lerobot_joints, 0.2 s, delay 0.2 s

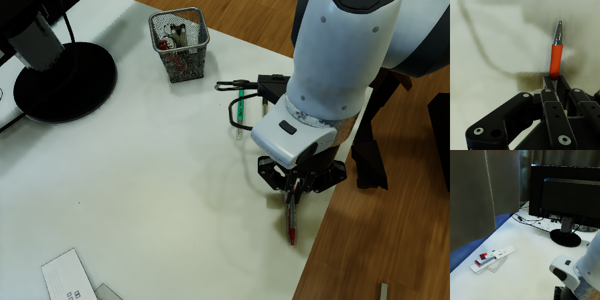R joints 45 53 17 -101 -23 163 -15, 616 -300 18, 21 0 -98, 0 100 0, 12. Camera 811 -398 544, -46 -4 -89, -8 100 0
{"j1.pos": 44.8, "j2.pos": 52.7, "j3.pos": 17.2, "j4.pos": -100.7, "j5.pos": -22.6, "j6.pos": 162.8, "j7.pos": -14.6, "grip.pos": 14}

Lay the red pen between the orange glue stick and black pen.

{"j1.pos": 42.8, "j2.pos": 47.4, "j3.pos": 18.9, "j4.pos": -105.2, "j5.pos": -21.9, "j6.pos": 161.7, "j7.pos": -15.2, "grip.pos": 0}
